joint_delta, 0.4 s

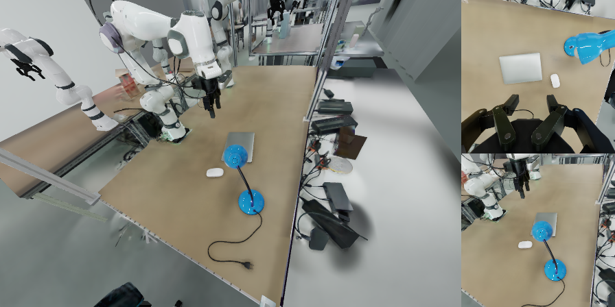R joints 0 -8 -8 -115 -2 107 -16, 509 -80 364, 1 0 -100, 15 -99 0, 63. Camera 881 -598 745, -36 56 -75, 90 41 -12

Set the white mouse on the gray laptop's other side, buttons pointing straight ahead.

R477535461391499646386500
